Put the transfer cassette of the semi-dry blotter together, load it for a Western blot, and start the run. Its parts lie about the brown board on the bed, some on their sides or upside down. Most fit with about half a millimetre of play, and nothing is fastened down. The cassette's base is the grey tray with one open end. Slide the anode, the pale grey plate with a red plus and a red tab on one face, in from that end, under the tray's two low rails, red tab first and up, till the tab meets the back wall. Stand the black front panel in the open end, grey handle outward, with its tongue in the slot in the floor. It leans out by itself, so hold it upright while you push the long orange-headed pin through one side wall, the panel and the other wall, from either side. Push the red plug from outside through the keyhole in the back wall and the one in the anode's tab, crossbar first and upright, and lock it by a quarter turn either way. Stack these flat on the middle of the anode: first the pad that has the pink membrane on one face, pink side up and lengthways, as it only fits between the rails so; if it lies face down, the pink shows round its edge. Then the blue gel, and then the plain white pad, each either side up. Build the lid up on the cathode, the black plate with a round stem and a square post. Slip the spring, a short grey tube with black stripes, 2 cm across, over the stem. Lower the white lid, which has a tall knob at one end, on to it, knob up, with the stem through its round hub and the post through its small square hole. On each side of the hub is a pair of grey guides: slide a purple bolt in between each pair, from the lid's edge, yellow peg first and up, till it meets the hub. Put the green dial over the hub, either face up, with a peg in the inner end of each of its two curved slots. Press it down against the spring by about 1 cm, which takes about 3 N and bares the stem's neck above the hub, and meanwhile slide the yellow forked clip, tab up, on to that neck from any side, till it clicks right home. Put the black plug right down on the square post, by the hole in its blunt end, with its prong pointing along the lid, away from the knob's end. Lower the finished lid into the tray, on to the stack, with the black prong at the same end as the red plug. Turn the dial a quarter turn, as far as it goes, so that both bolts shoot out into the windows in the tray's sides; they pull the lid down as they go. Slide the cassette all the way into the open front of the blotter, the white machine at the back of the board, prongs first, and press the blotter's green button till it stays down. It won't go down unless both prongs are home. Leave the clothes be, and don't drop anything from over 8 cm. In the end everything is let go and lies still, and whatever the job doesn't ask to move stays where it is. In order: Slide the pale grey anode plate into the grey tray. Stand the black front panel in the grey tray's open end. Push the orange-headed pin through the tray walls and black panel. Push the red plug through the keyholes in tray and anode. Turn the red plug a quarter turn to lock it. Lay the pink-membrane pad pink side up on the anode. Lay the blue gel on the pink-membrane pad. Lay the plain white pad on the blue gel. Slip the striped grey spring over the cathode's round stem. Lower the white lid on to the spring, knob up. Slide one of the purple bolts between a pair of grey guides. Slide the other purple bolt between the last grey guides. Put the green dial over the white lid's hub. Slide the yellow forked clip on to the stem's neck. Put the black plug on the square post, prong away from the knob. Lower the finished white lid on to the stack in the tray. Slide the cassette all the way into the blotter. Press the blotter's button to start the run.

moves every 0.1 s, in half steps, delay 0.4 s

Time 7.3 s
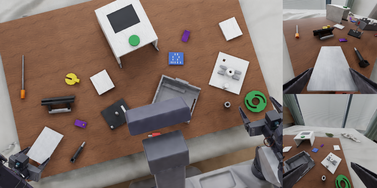C582 R589770280477561576594493533095 L413817240537576554590484460078

R471522530468484487500 L527472522477486486490
R468530541462482486500 L537462531476486483490
R483540541467486485500 L544458537477486486490
R485540540473484491500 L546458537477486486490
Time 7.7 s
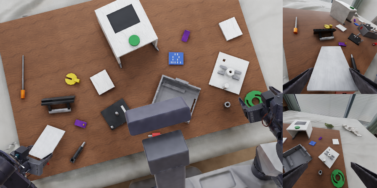C582 R591772286487577562593489534095 L417813243540580546592470473078

R470534525492478500500 L551456541479488484490
R457528513509472506500 L553456541477488484490
R437520495512470509500 L554458539479490486490
R428516491512472509500 L550462538483492487490
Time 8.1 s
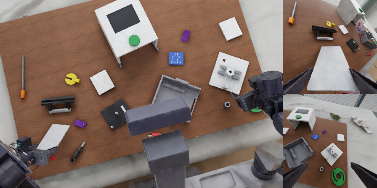C582 R586776293485587546588490547095 L424808247544582536589456491078

R430512490510474511500 L539468531488494491490
R431512486506478508500 L536472526488494491490
R428510485507480506500 L538472527487492488490
R418510482508476508500 L540470529485490488490
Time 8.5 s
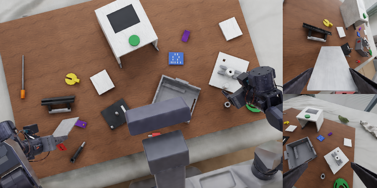C582 R577780296475584547579489561095 L434801254550583526584446510078

R444510485503484505500 L526478519491494494490
R446510484503484503500 L528480520491496494490
R435508487507484504500 L533478523486492490490
R422510481507480506500 L540474529487492488490
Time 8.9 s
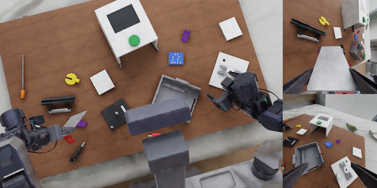C582 R563781295463579549570489570095 L441796259555581520578442523078

R448512484503484503500 L528482518490494491490
R448510484504486501500 L528484518490496491490
R437508487505486503500 L534480521484492490490
R422508483507480506500 L538476527485490488490
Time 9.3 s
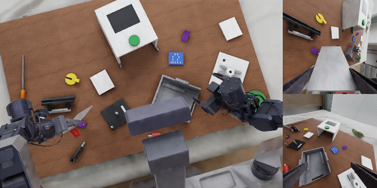C582 R551781293455574550563488576095 L447792263558579517572440534078

R447508488506486502500 L526484517490494491490
R445508487506488502500 L526484517490494491490
R433506486507486504500 L532480521485490488490
R422508483507482506500 L538476527485492486490
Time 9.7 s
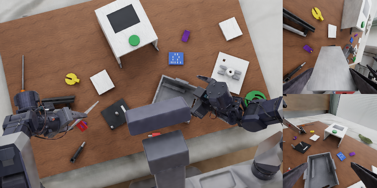C582 R539782291448571548556486582095 L453788267563577513566439545078

R448510486503486503500 L526484517490496491490
R447508488505486503500 L525486515490494491490
R435506487509484505500 L528484518484490490490
R422508483509480506500 L534480521483490487490
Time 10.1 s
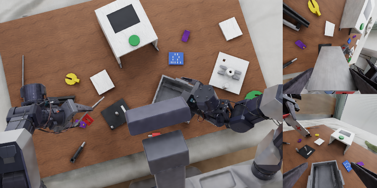C582 R526783289440566546547483586095 L459784272568573509557440556078

R446512485503486503500 L523486514490494491490
R447512488505486503500 L523486514488494491490
R437508487511480507500 L524484517485490488490
R435508489511480507500 L526484517487492486490
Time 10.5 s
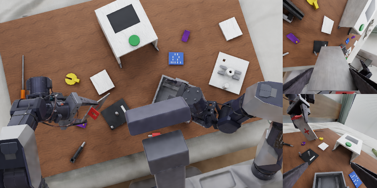C582 R514783287433561542539480590095 L464782275572569506549443566078

R455512490506486502500 L520490512490494491490
R462510494505488503500 L520488512488494491490
R466508495507486506500 L519486513486492490490
R469510498507486504500 L517488513486492490490
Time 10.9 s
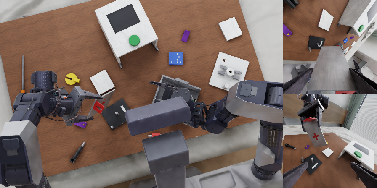C582 R503784285426556538529476593095 L469779278576565505541446574078

R477510500506490502500 L514490508490494491490
R483506502503494503500 L511494505494496492490
R487504501503494503500 L511492507492494492490
R489504503505492503500 L512490509488492491490
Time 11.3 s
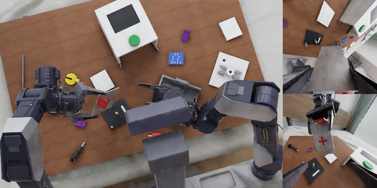C582 R496785283421552533520472594095 L472777280579561503534452581078

R489504503505492503500 L513490512487490488490
R491506504504494501500 L512492509488492491490
R495504503 L508494508488492491490
R497502503 L507494506485490488490
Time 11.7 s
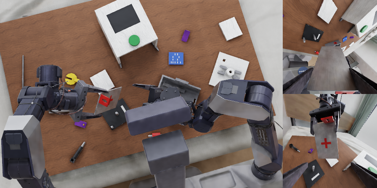C582 R494786283418549530516470594095 L474776281582557502528457586078

L505496505487490488490
L501498504490492491490
L499498502495496495490
hold
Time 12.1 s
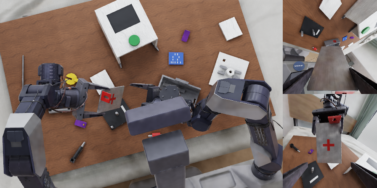C582 R493786284417548528514468594095 L475775282585552502520463591078

hold
hold
R487506501502502501500
R479512503
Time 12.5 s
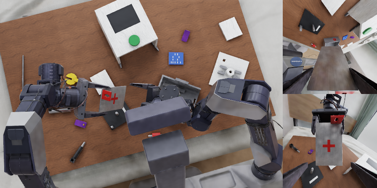C582 R492786284417548528514468594095 L476775282588548502515468593078

R477516500502502501500
R480514499504502501500
R486508498
R488508499
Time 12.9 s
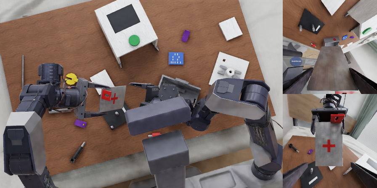C582 R491787284417548529515468594095 L476775282588548503515468593078

R489506503
R489508503
R489508503
R488508505
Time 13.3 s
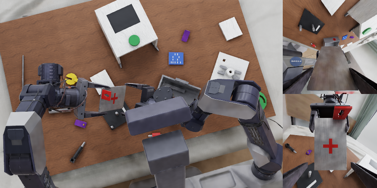C582 R488789285417547531515466593095 L476775282588548503515468593078

R493506502
R498504499
hold
hold
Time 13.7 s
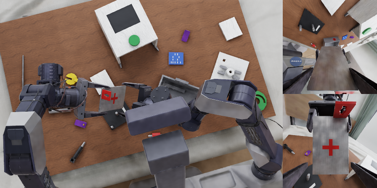C582 R485790285417546531516466593095 L476775282588548503515468593078

R500500500498500499460
R500500500498500499460
R500498500500500500460
R500498500500500500460
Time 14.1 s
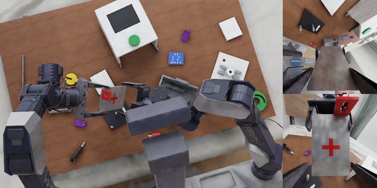C582 R485791286417546531516466593095 L476775282588548503515468594078

R501500498500500500460
R501500498500500500460
hold
hold
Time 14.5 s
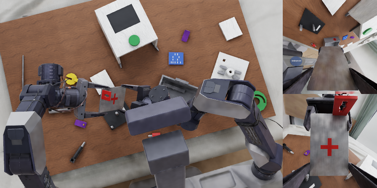C582 R485791286417547531516466593078 L476775282588547502514468594078

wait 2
L500500500500500500514
L500500500499500502513
L500500500499500502511
hold
R499496504
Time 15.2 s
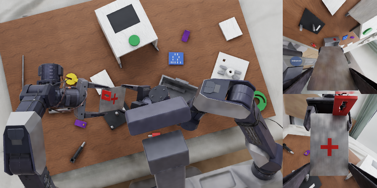C582 R485791286417547531516466593078 L476775282588547502514468594078

R499496504
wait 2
L484490500
L467482499501500498500
L456480503504500501500
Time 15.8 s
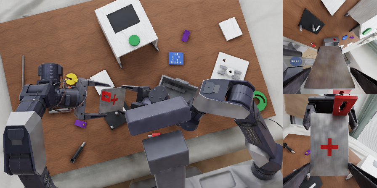C582 R485792285418548531515466593078 L476775282588548503515468594090

L454484500503500505500
R504484499495504495490 L449496490506506516500
R509468498491506487490 L443506481510510523500
R519454499490506485490 L444520470510510523500
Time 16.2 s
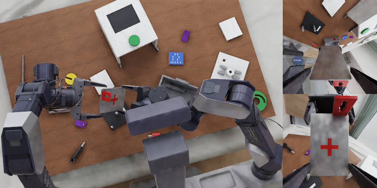C582 R485791285418547531515466593078 L471772282588548502516467593090

R529452500490508485490 L443530464509508521500
R535460499490508485490 L450528462506506518500
R547472496490506485490 L450532462507506519500
R559482495490508485490 L451536460509508519500
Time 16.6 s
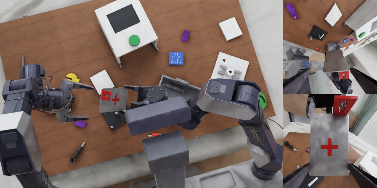C582 R487790285423556530515470594078 L462772279582557500525464590090

R566490495490508483490 L453536460509508519500
R569498492490506483490 L458534464510508517500
R572506493490506483490 L460534464509508519500
R576510496490508483490 L460534464509506519500
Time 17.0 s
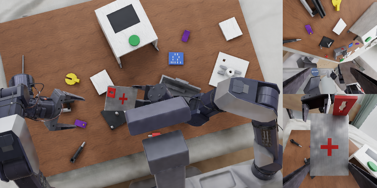C582 R497785284433569529517476596078 L451780271572570499537462585090

R548506500494506490490 L477518477505504512500
R546508498494504490490 L485512486506504510500
R560518493491506487490 L485512488507506512500
R572522493490506485490 L484514483507506514500
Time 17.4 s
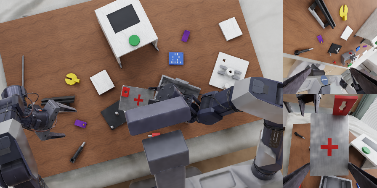C582 R511787282444579526518481597078 L443788264562578500548462580090

R572524493492506485490 L490508491508506510500
R572524494492508485490 L495504495506504508500
R574528493490506483490 L497502497506504508500
R572530493492506483490 L501500498503504505500
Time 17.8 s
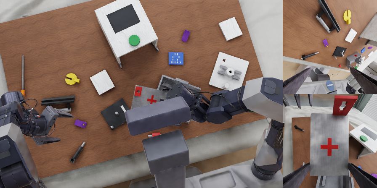C582 R521789281451584524520484597078 L440790261557582500552464577090

R570532492492506485490
R571534490490506485490
R570538494490506483490
R568542493491506481490
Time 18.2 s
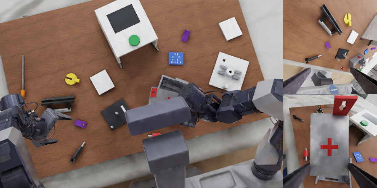C582 R535794280461590520522488597078 L439791260551586502556465575090

R569544492491508481490
R565548490489506480490
R562552492489506480490
R560552491489508480490
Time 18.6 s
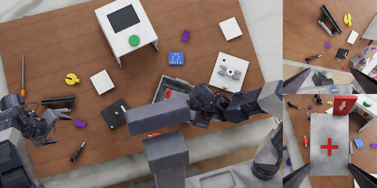C582 R549802278473595515525492596078 L439791260551586502557465574090

R541536492492506485490
R529534493491504487490
R524536494491504487490
R526538495490504485490
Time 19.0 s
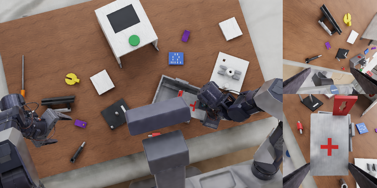C582 R560809277483598511528494596078 L439791260551586502557465574090

R525534492492502485490
R520528493493502488490
R514518495494502492490
R509516496496502493490
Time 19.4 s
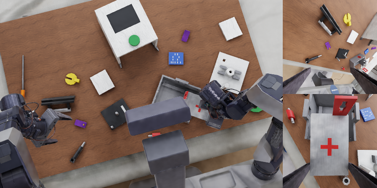C582 R565815276491599507532496595078 L439791260551586502557465574090

R507516498496502493490
R505518497494502492490
R504518499494502492490
R507520498496502493490
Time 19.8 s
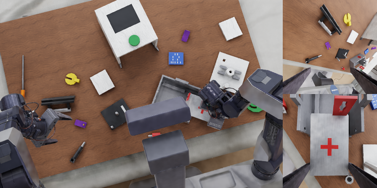C582 R568820275497600503533498594078 L439791260551586502557465574090

R507514498498502493490
R505506497
R503502497
hold
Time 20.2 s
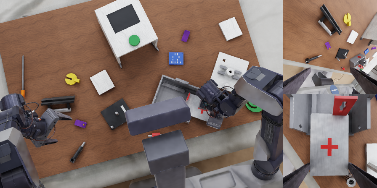C582 R569823275501600500534500594078 L439791260551586502557465574090

hold
R500506500500498500490
R498508501502498501490
R498512499
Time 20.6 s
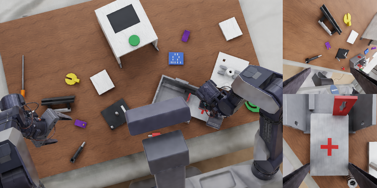C582 R569824275503600500535499594078 L439791260551586502557465574090

R501516496
R501518496
R501518496
R496512499
R491506502
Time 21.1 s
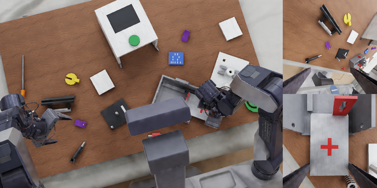C582 R568825276502600501535498594078 L439791260551586502557465574090

R486502505
R482502506499500502490
R484502504
R484502504
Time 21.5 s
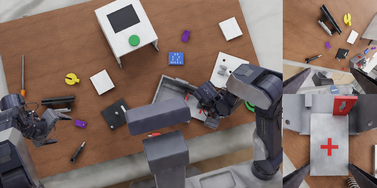C582 R568827276502600501534498594078 L439791260551586502557465574090

R489502503
R489500503
R489500503
R489502503
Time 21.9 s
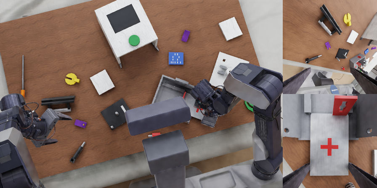C582 R565828277502600500534499594078 L439791260551586502557465574090

R489502503
R486502505
R489500503
R491502502
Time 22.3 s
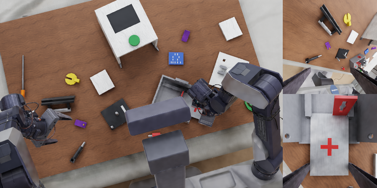C582 R563828278502600500534499594078 L439791260551586502557465574090

hold
hold
hold
R498500501501498502514
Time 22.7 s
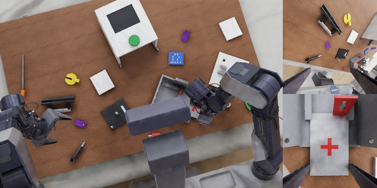C582 R561828278502600500534499594078 L439791260551586502557465574090

R498500501501498502508
R501500498500500500506
R503500497
hold
hold
